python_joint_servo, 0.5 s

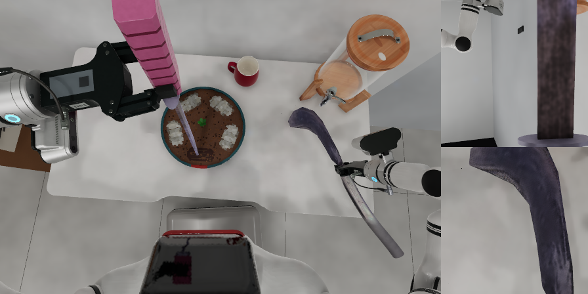R joints -2 86 -78 -100 55 93 -18, 266 -400 119, 19 6 -98, 30 -95 0, 24. L joints -25 -70 75 103 -144 -59 -129, 310 54 606, 18 -98 7, 98 18 1, 41. Camera 174 -15 859, 20 0 -98, 2 -100 1
right.servo_j([-0.029, 1.496, -1.364, -1.744, 0.967, 1.616, -0.320])
right.gripper.move(0.024)
left.servo_j([-0.436, -1.219, 1.314, 1.798, -2.521, -1.024, -2.254])
left.gripper.move(0.041)

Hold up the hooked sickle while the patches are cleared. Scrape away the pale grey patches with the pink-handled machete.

right.gripper.move(0.000)
left.servo_j([-0.409, -1.259, 1.335, 1.801, -2.506, -1.031, -2.202])
left.gripper.move(0.000)
